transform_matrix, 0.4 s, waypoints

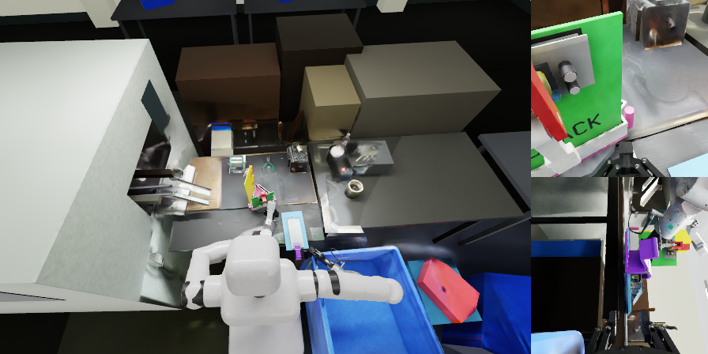R 226 -289 1, 71 70 -1, 1 1 100, 29. L 481 -89 43, 87 -22 -44, -24 -97 0, 0. Camera -110 -30 1330, 53 -2 -85, -6 -100 -2
right matrix: -0.700 0.005 0.714 0.226 0.714 0.011 0.700 -0.289 -0.004 1.000 -0.011 0.001; gripper: 0.029
left matrix: 0.424 -0.243 0.872 0.481 -0.110 -0.970 -0.217 -0.089 0.899 -0.004 -0.438 0.043; gripper: 0.000

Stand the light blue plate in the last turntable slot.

right matrix: -0.694 -0.004 0.720 0.243 0.720 0.003 0.694 -0.275 -0.004 1.000 0.001 0.003; gripper: 0.030
